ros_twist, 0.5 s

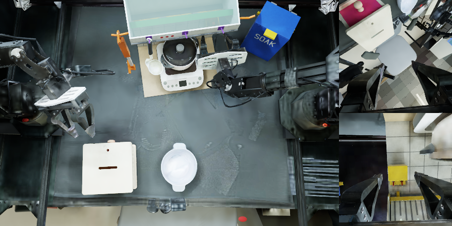R 227 -127 132, 91 15 -38, -16 99 0, 63. L -110 225 270, -65 -41 -64, -2 -83 56, 54. Camera -177 14 870, 20 0 -98, 2 -100 0

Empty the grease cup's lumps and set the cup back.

right_twist: {linear: {x: 0.054, y: 0.010, z: -0.001}, angular: {x: -0.03, y: 0.01, z: 0.03}}
right_gripper: {position: 0.063}
left_twist: {linear: {x: 0.000, y: 0.000, z: 0.000}, angular: {x: 0.00, y: 0.00, z: 0.00}}
left_gripper: {position: 0.055}
